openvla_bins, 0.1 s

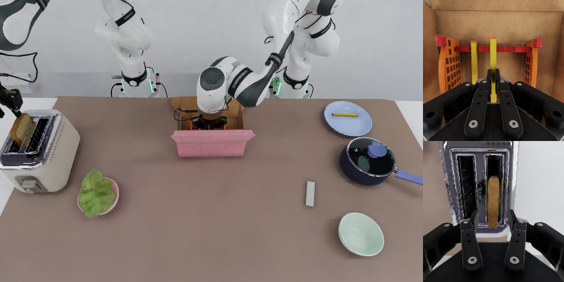R -630 -85 832, -4 59 81, -100 1 -6, 48. L -11 -47 1056, -4 37 93, 100 -2 5, 8. Camera 900, 2 -58 -81

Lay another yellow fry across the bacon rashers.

128 128 128 128 128 128 140 128 128 128 128 128 128 0
